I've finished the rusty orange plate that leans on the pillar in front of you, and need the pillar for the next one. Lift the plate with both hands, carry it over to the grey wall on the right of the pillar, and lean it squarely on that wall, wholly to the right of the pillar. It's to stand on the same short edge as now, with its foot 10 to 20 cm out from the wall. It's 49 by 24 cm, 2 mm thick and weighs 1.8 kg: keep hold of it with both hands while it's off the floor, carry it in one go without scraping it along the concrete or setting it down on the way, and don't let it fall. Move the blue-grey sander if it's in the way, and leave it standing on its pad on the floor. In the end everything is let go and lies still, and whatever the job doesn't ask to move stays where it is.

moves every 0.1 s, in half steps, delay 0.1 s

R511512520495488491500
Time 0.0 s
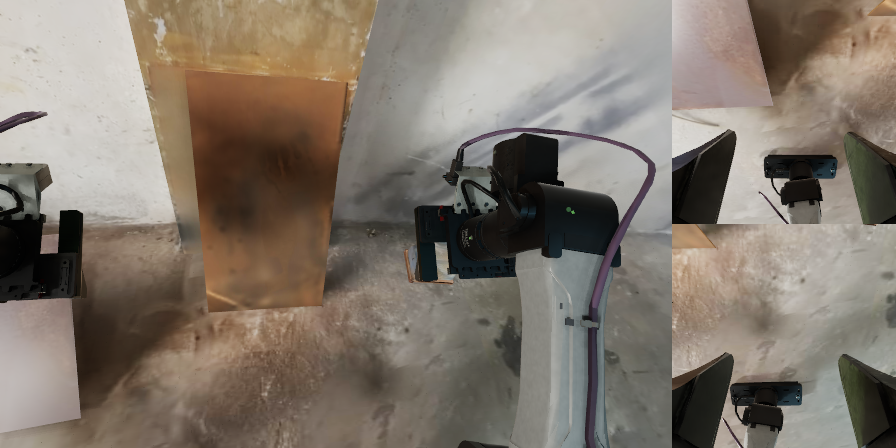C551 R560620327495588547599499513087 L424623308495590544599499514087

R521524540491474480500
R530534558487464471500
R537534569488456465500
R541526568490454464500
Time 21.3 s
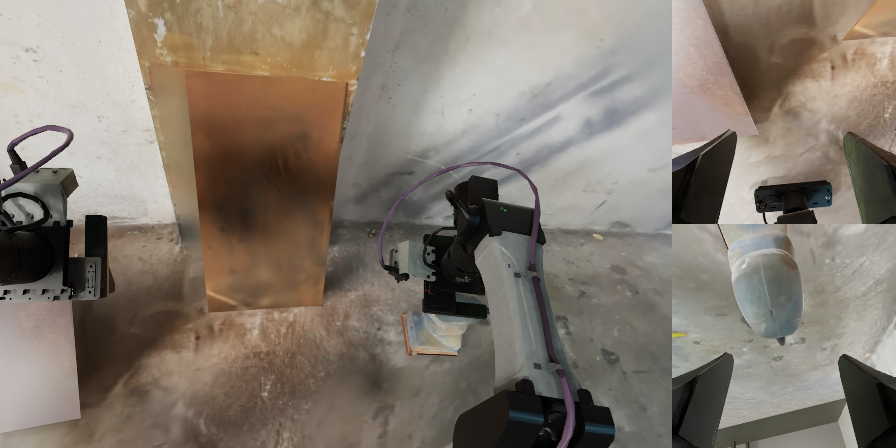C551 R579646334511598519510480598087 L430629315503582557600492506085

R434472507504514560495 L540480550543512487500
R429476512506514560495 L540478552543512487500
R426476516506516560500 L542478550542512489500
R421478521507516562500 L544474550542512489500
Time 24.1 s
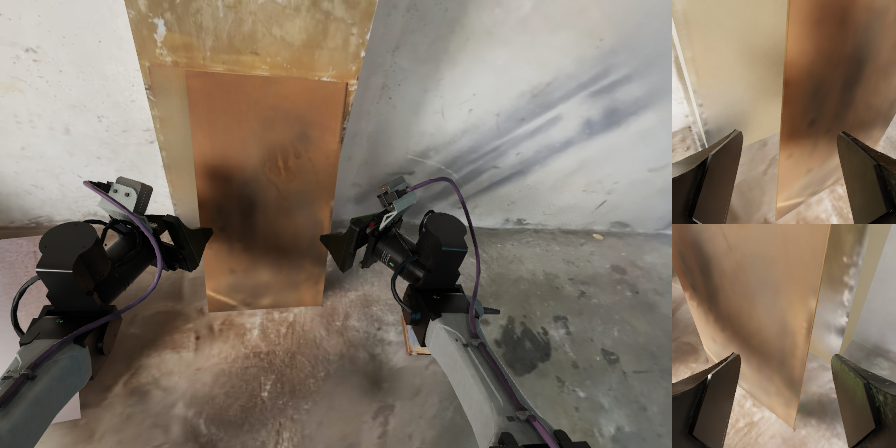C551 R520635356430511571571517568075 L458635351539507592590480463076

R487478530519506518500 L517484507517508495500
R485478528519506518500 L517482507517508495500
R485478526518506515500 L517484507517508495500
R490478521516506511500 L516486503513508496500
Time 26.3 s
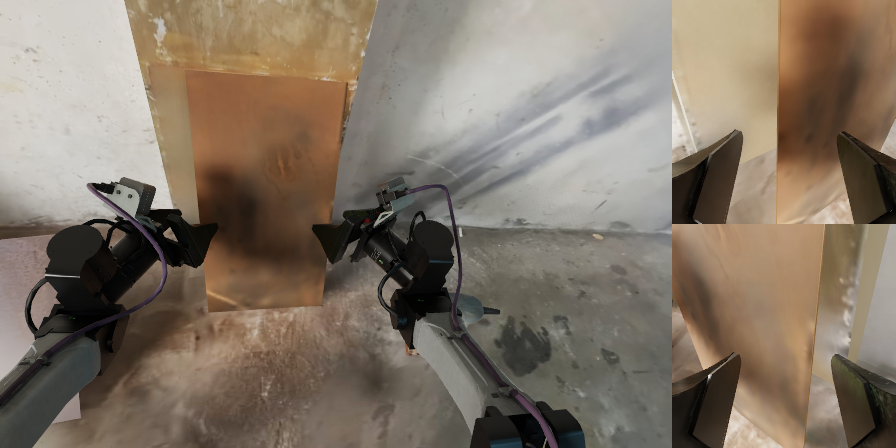C551 R517633359433501574572521566075 L460634353542500591589481459076

R498492510510500500500 L507492497504502499500
R498492510510500500500 L504494499
R498492510510500502500
R498492510510500500500
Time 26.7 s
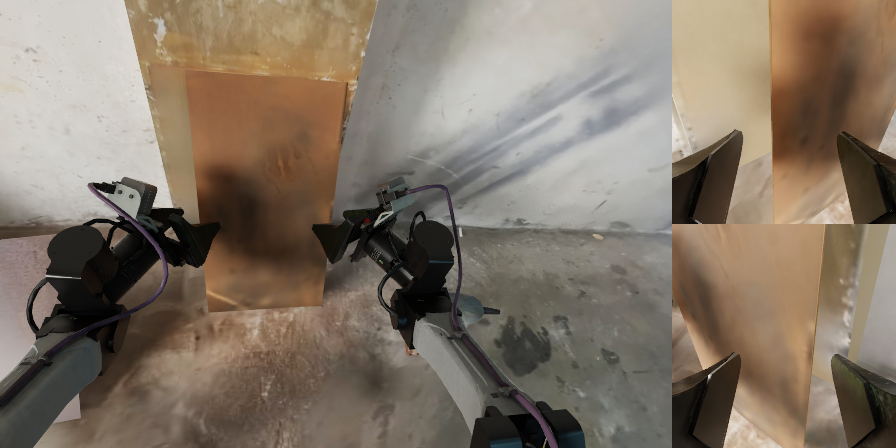C551 R517633359433501574572521566075 L460633353543498590588481457076

R498492510510500500500
R498492510510500500500
R498492510510500500500
R498492510510500500500
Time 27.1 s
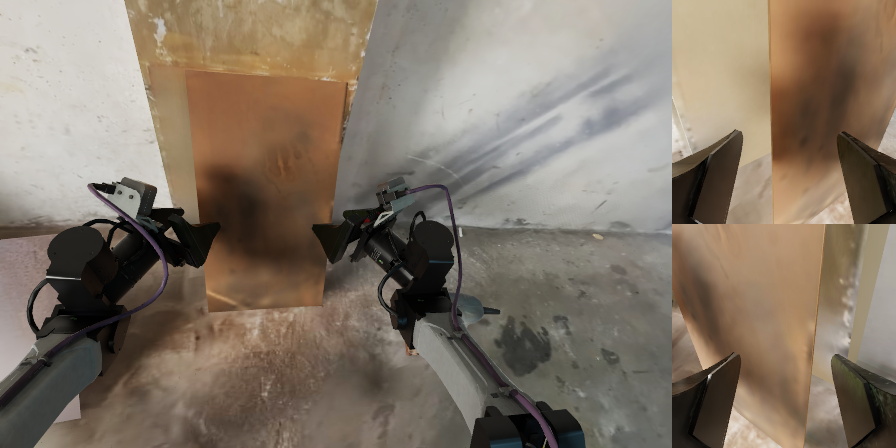C551 R517633359433501574572521566075 L461633353543498590588481457076

R499492508510500500500
R499490506508500501500
R499490504508500501500
R500494502
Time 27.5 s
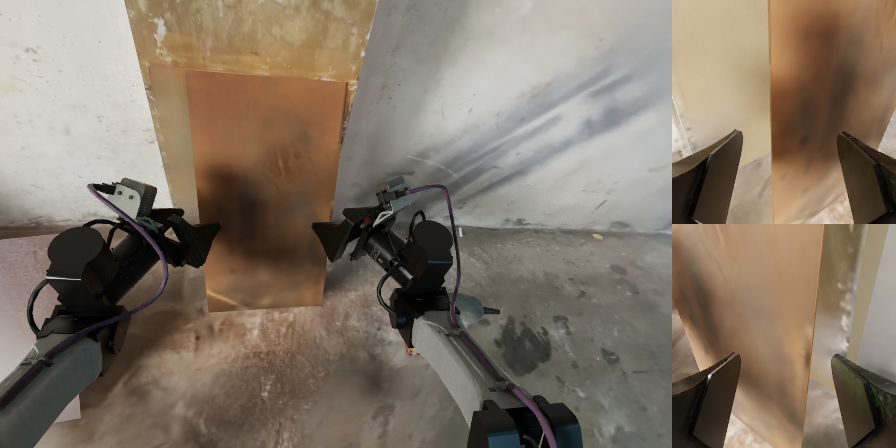C551 R517633360433499574572519566075 L461633353543498590588481457076

hold
hold
hold
hold
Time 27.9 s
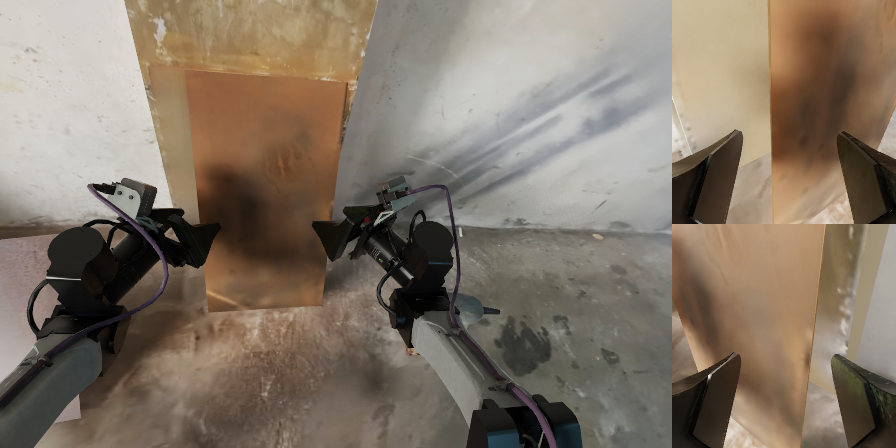C551 R517632360433497574572518567075 L461633353543498590588481457076

hold
hold
hold
hold
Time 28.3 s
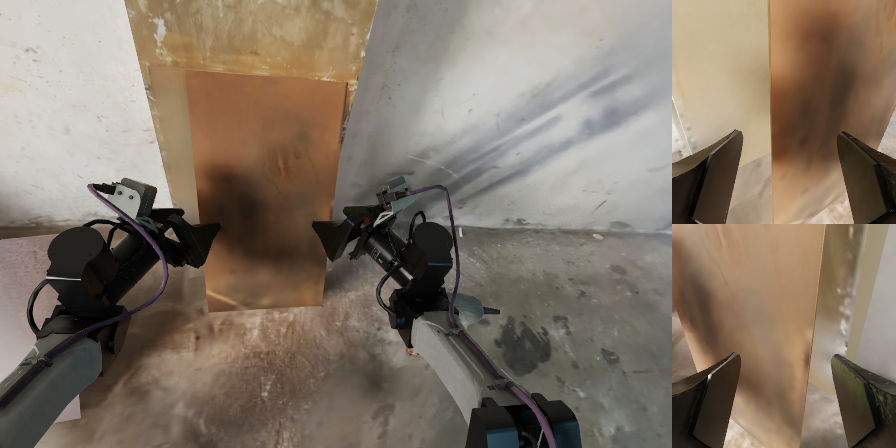C551 R517632360433497574572518567075 L461633353543498590588481457076

hold
hold
R488498508 L514496513502502500500
R481494517502502500500 L524492525504502501500
R481492517 L524492526
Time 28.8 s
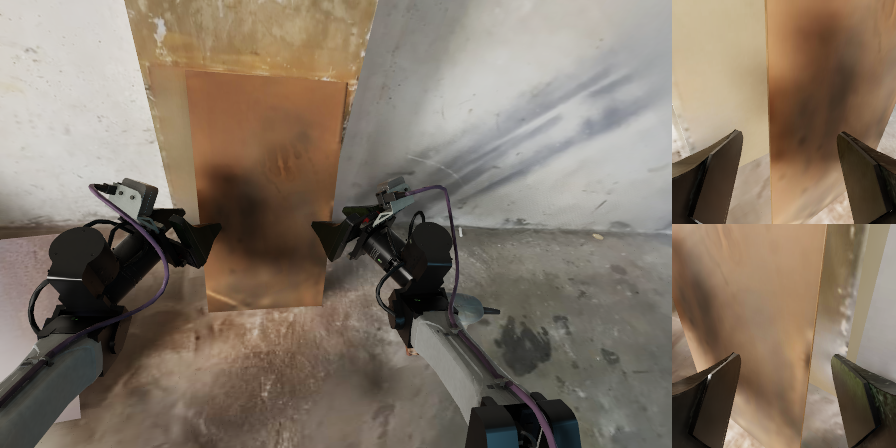C551 R515634360432498573572519567075 L463634353545498589587481455076

R483480526506504501500 L514482535
R485468530510504502500 L504470537508496501500
R484462534510502502500 L503466541510494500500
R485462530510502502500 L502472537508494501500
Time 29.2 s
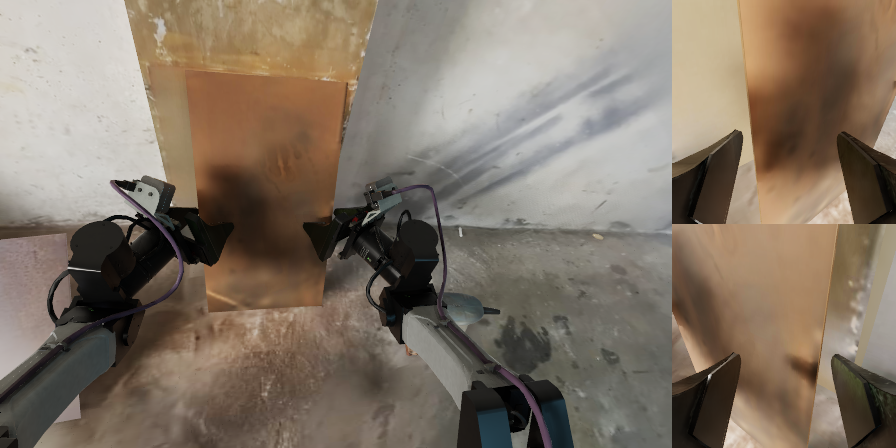C551 R512636362432499574572520566075 L466635356547499588587480454076

R490460525510502502500 L501478531506494501500
R490462523510502502500 L499476528506496501494
R490464523510502502500 L499476528506496501494
R490466525508502501500 L501478531506496501500
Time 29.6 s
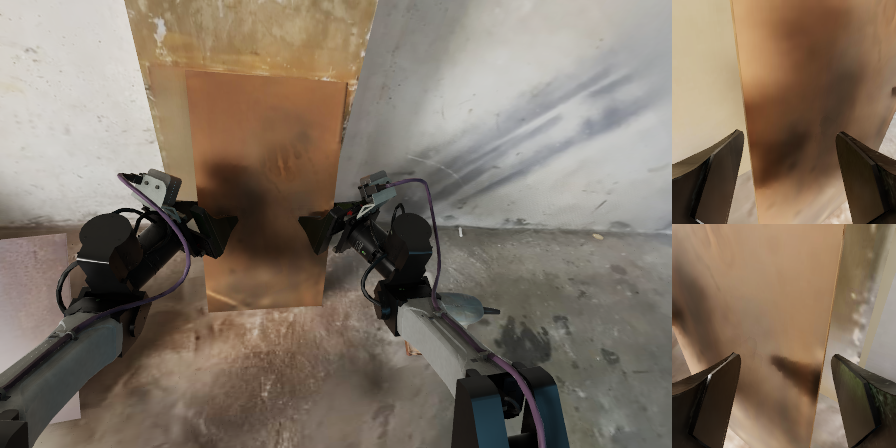C551 R510636365432499574572520567075 L467634360546498589587481454071

R490466523508502501500 L501480529506496501500
R493464519508502501460 L498482524506494501460
R496466513508502501460 L495480519506494501460
R498468512508502501460 L493478515506494501460
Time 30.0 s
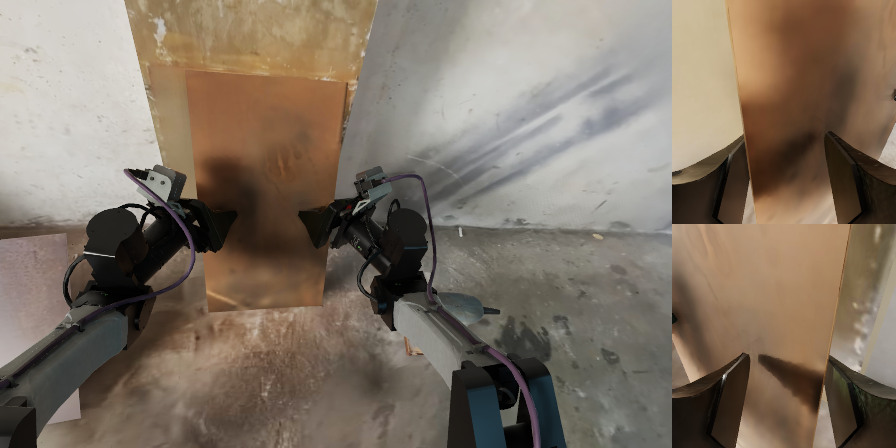C551 R509635367433499574572520566053 L468635361546499589587481454051

R495468507508500499460 L498476514506496501460
R495468507508500499460 L498476514506496501460
R495468507508500499460 L498476514506496501460
R495468507508500499490 L498476514506496501490
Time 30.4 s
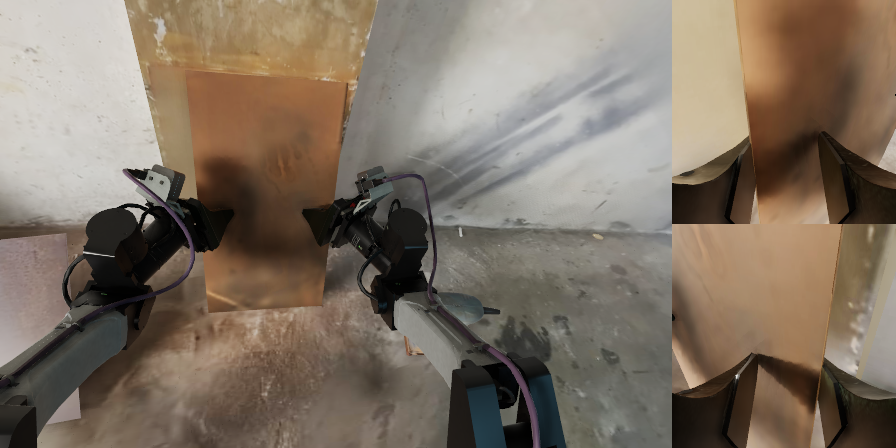C551 R510635367433499574573520566046 L468635361546499589587481455046

R495468507508500499490 L498476514506496501490
R495468507508500501490 L498476514506496501490
R495468507508500501490 L498476514506496501490
R495468507508500499490 L498476514506496501490
R495468507508500499490 L498476514506496501490
R495468507508500499490 L498476514506496501490
R495468507508500501490 L498476514506496501490
R501444504520504503490 L493452507516494501490
R510422502530508505490 L487428502528490501490
R517398497539512507490 L482404497538488501490
R523376494551514509490 L477382492549486498490
R523378496549514509490 L477384492547486500490
R523380498547514508490 L479384494543486499490
R522380500546516506490 L478386496541486499490
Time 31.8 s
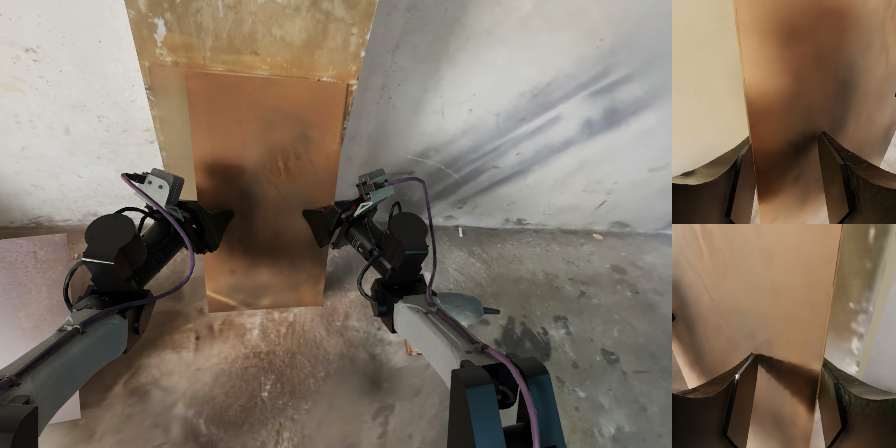C551 R510635367433496574572519566046 L468635361546496589587482454046

R522380500544514506490 L478386496541486499490
R522380500544514506490 L478386496541486499490
R522382500544516506490 L478386498539486499490
R522380500544514506490 L478386498541486499490
R522380500544516506490 L478386498541486499490
R522380500544514506490 L478386496541486499490
R522380500544514506490 L478386496539486499490
R522380500544514506490 L478386496539486499490
R522380500544514506490 L478386498541486499490
R522380500544516506490 L478386498541486499490
R520382499544514506490 L478386498541486499490
R520384499544514506490 L478386498539484499490
R520384501544514506490 L476388498539484499490
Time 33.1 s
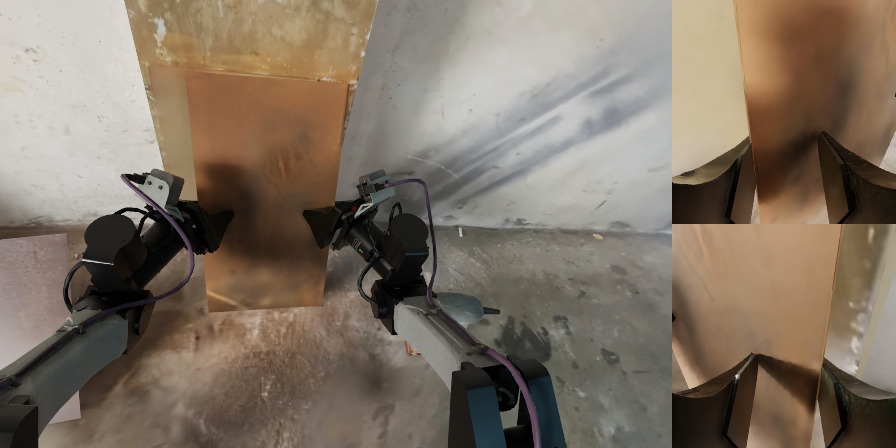C551 R510635366433496574573519566046 L468634361546495588587482454046

R520384501544514506490 L476390498539484499490
R520384501544514506490 L476390498539484499490
R520384503544514506490 L476388498539484499490
R520384503544514506490 L476388498539484499490
R512372500542510505490 L484376497539488499490
R505360495542506505490 L491362494539492499490
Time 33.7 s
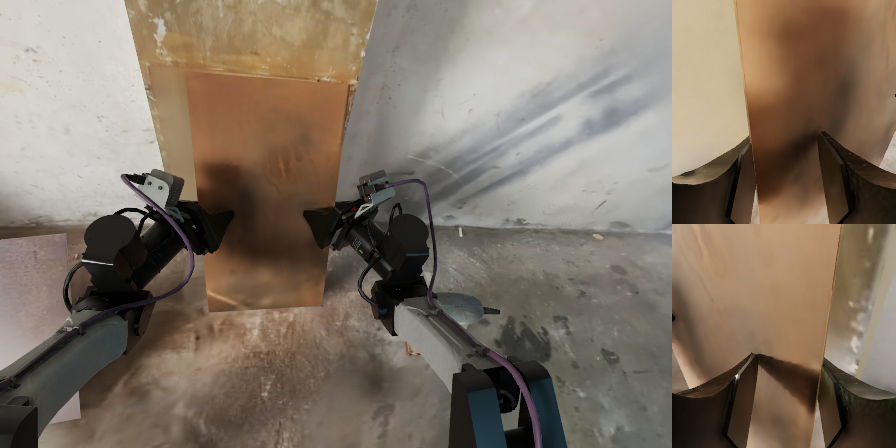C551 R510635366434496575573519566046 L468634360546495588587482453046

R497346491542502505490 L499350492539494499490
R497348493543500508490 L497350493539494499490
R494346497545500508490 L494348497542492501490
R494346501549500509490 L494346499544492502490
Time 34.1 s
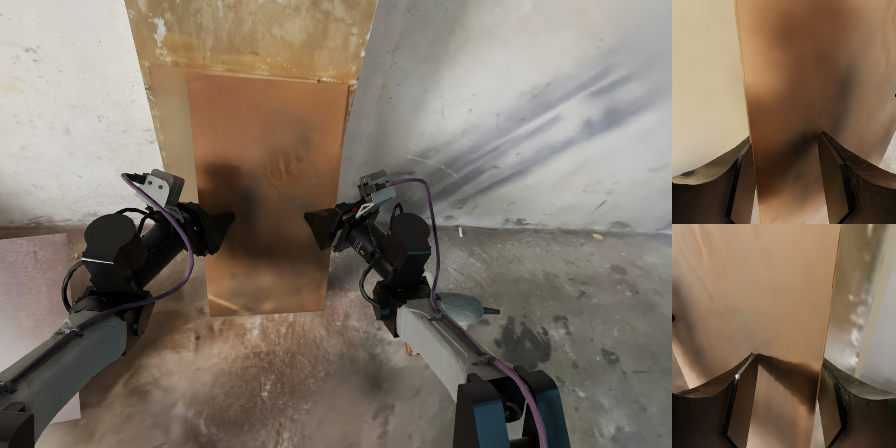C551 R511635365434499575574520564046 L469635360547498588586480454046

R494344501549500509490 L494344499547492500490
R494342501551500509490 L494344499547492500490
R494342501551500509490 L494342499549492500490
R494342501551500509490 L494342499549492500490
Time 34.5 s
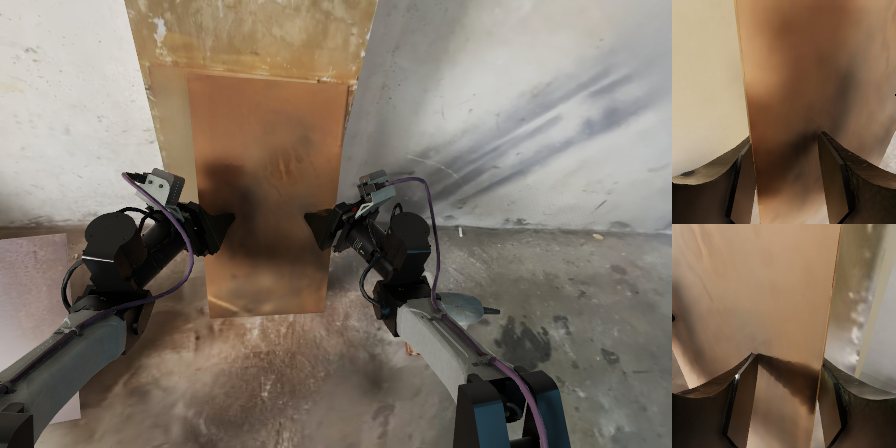C551 R511635365434500575574520564046 L469635360547499588586479454046

R494342501551500509490 L494342499549492500490
R494342501551500509490 L494342499549492500490
R494342501551500509490 L494342499549492500490
R494342501551500509490 L494342499549492500490
R494342501551500509490 L494342499549492500490
R494342501551500509490 L494342499549492500490
R500500500500500500490 L500500500500500500490
hold
L500494500
R500496500 L500494500
R498464500512500502490 L507464497512502500490
R494434497524500504490 L513434494525506498490
R497404495535498508490 L516404491535508498490
R499374496545498510490 L517376487545510498490
R499376496545498510490 L517378487543510497490
R499376496545498510490 L517378487543510497490
R499376496545498510490 L515378486543510497490
R499376496545498510490 L515380486543510497490
R499376496545498510490 L515380486543510497490
R499378496543498510490 L517380487543510497490
R499384496543498510490 L514382488543508499490
R496392497539498509490 L514386488541508499490
R494400499537498510490 L512392488538506501490
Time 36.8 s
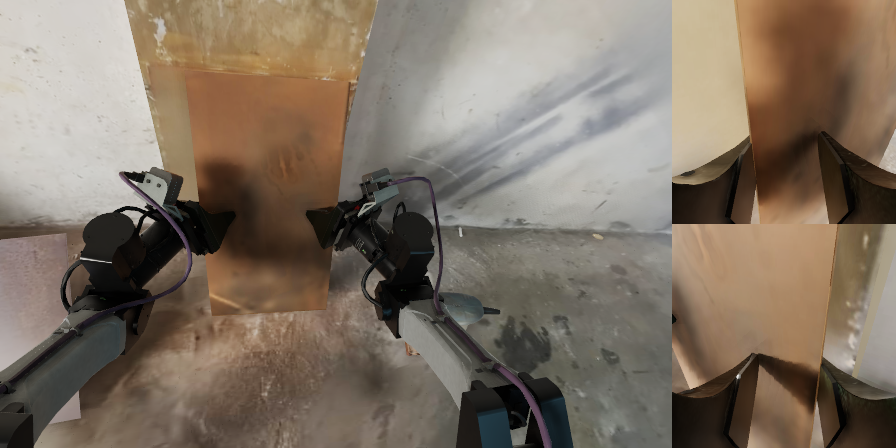C551 R511633364435498576574519564045 L469634359548496588585479452046

R494402499537496510490 L512392488538506501490
R494402499537496510490 L512392488538506501490
R494402499537496510490 L512394488538506501490
R492392501537498510490 L510382492538504501490
R490382500537498510490 L507372495538500501490
R488372500537498510490 L505362497538498501490
R488364500537498510490 L504354499538496501490
R488372498535498510490 L505360497538496501490
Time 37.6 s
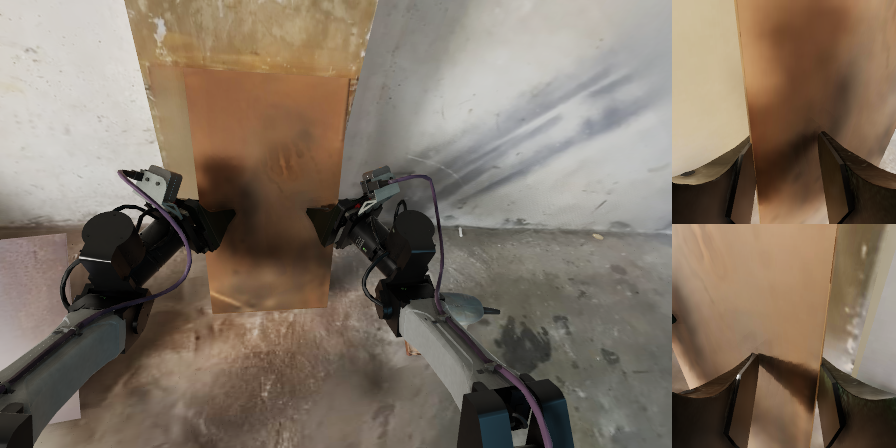C551 R511630365435496576574517565045 L469631360548494588585479452046

R487388496531498509490 L505374495534496502490
R487404496527498509490 L505390493530496501490
R489416496525498508490 L505402495528496501490
R489420496525498510490 L505404495528496503490
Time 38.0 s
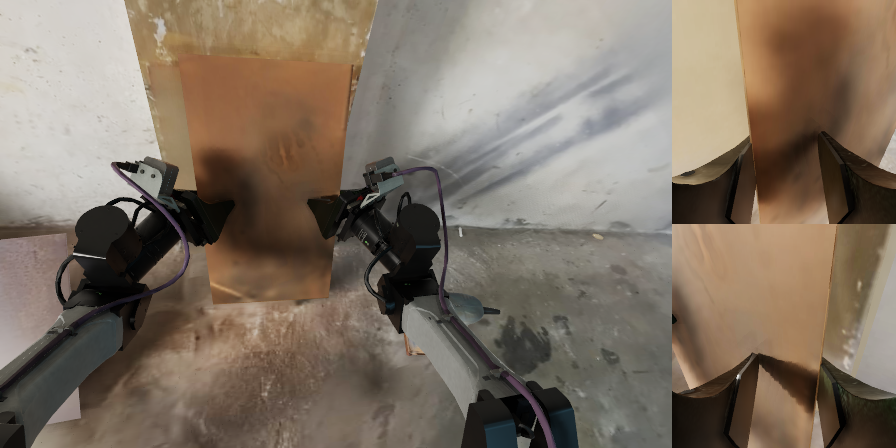C551 R511625365435494575574515565045 L469627360548491587585481451046

R489418496525498510490 L505404495528496503490
R489418496525498510490 L505402495528496503490
R489418496525498510490 L505402495528496503490
R492398486533492510490 L521378485538502503490
R496380477539484511490 L535356476546508504490
R494380477539484511490 L535356476546508504490
R490384478539486511490 L528358477546508504490
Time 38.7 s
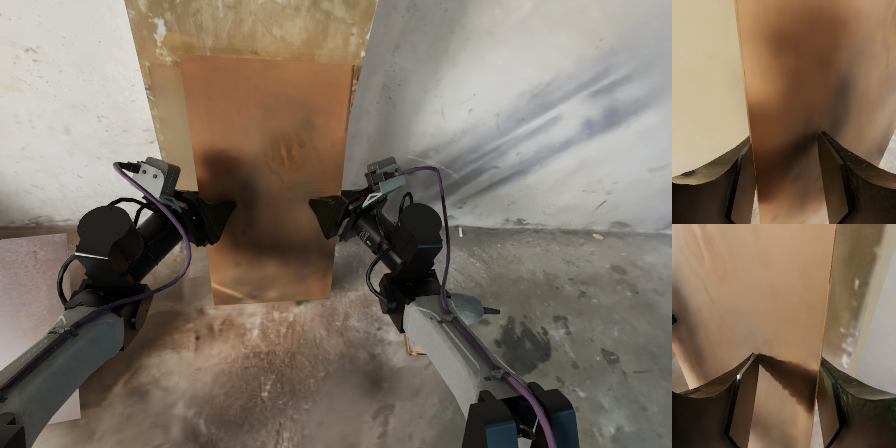C551 R513624365434493575574514566043 L470626360548491587585480451045

R503390484537488510460 L550352480548506504490
R498398486535488510460 L548360482546506506490
R496402485535488510460 L544364483546506506490
R504404489533488510490 L558358484548506504490
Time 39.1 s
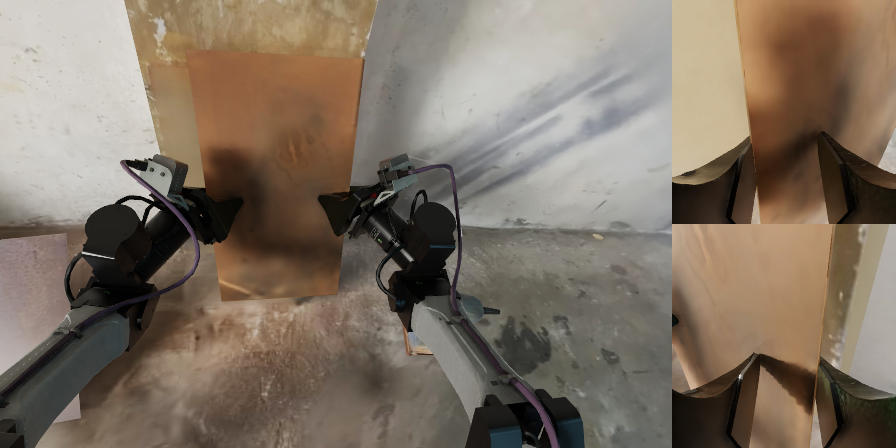C551 R516622365434491574573513567043 L473624360548489587585482451045

R498410487531488509490 L554364481546506504490
R514410490531490507490 L576356483548506504490
R502416490529490507490 L562364484546506504490
R494422489527490507490 L554370483544506504490
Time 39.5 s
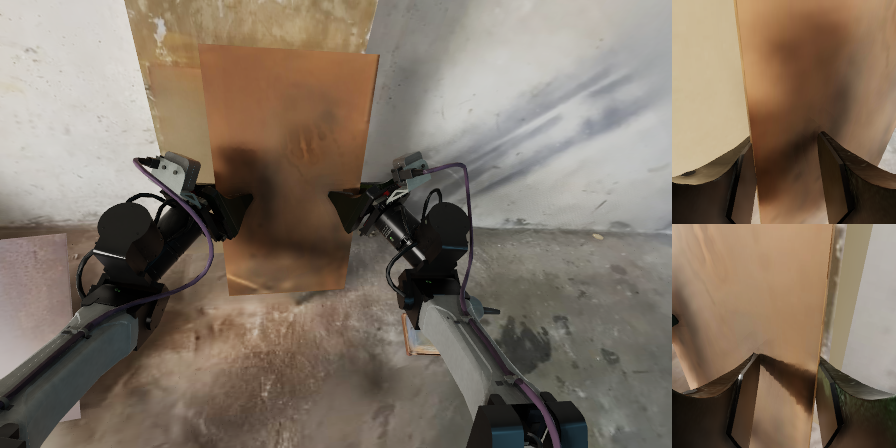C551 R520619365434488574573511567043 L478621360548487587585484451045

R509432493525492506490 L571372486542508501490
R533442500521492506490 L595374488542508501490
R526444501521492506490 L588376487540508501490
R524450504517492505490 L585380488541508499490
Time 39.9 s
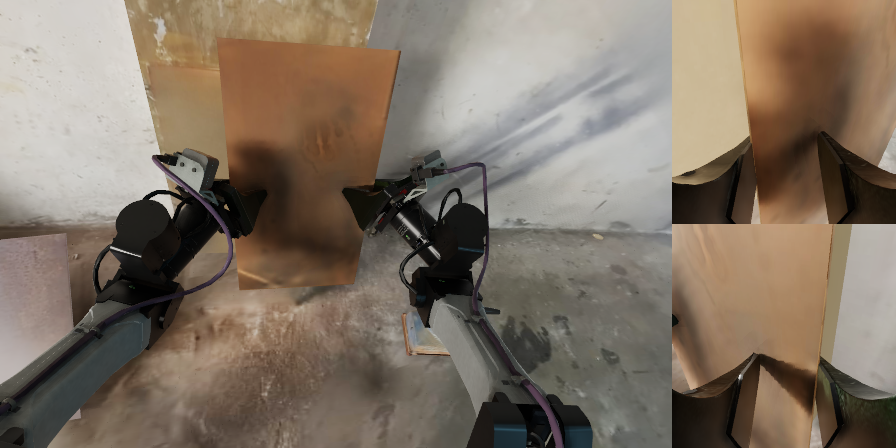C551 R527616365434485573573510568043 L484618360548485586586487450045

R527462511513494506490 L589384491539506499490
R546472518509494506490 L611386495537508496490
R551482521507494507490 L614392496535506496490
R550492527503492509490 L614396496533504496490
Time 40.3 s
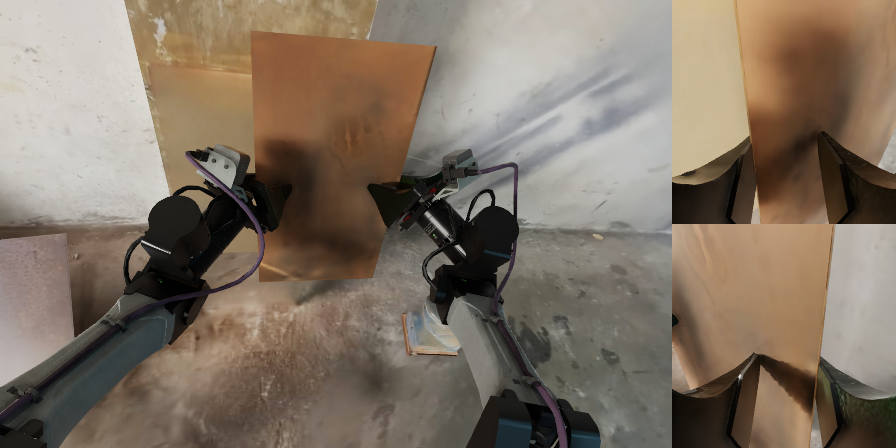C551 R538612366435481574574508567043 L495614362549482585585489448045

R549502531498492510490 L614400496531504495490
R545504532496494510490 L611400495531504495490
R549506533496494511490 L615398494531504495490
R551508535494496513490 L617398492530504493490
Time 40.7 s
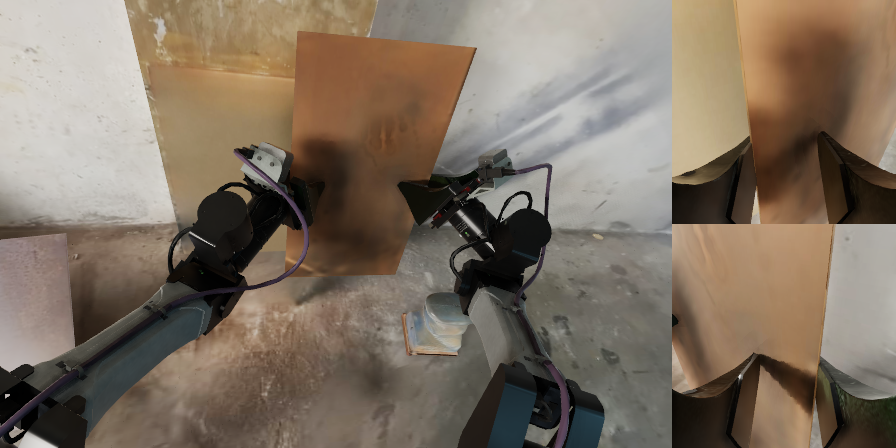C551 R551612368436480574574508566043 L508613364550481585585490448045

R546510537494496513490 L613398491530504493490
R550514537491496515490 L617402490528504493490
R552516541489496516490 L619406490528502493490
R547518543489498518490 L615406490528502493490
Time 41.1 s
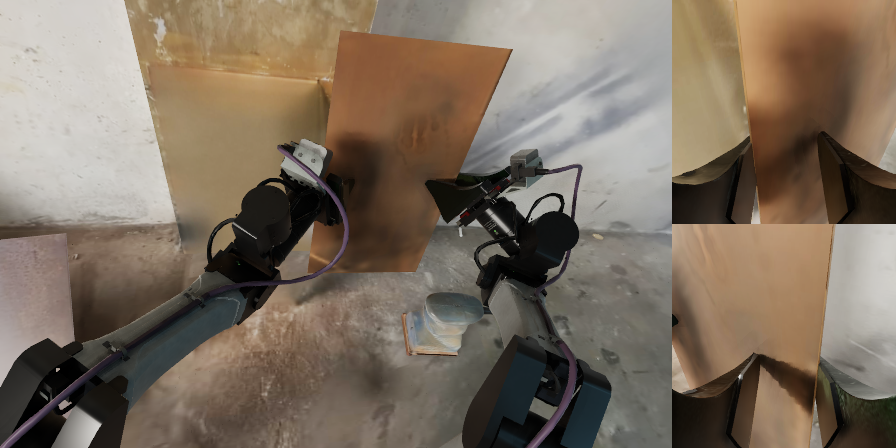C551 R563611371437480575575508566043 L521612367551482584584491447045

R549520545488498520490 L617410492526502492490
R548522549488498522490 L617412492524502492490
R544520550486498524490 L613414491524500490490
R543524554486498524490 L614420496522500490490
